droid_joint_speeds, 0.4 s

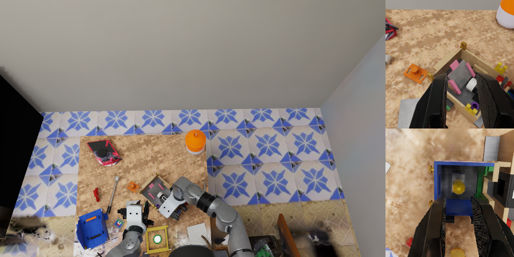R joints -81 -6 74 46 0 2 75, 262 55 61, -21 16 -96, 67 74 -2, 20. L joints 12 64 1 -52 -79 26 43, 260 170 170, 87 -9 -48, -8 -100 6, 22. Camera 73 13 1146, 44 -3 -90, -3 -100 2

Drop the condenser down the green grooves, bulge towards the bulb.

[0.00, -0.01, 0.00, -0.01, 0.00, 0.00, 0.00, 0.77, 0.00, 0.00, 0.00, 0.00, 0.00, 0.00, 0.00, 0.72]
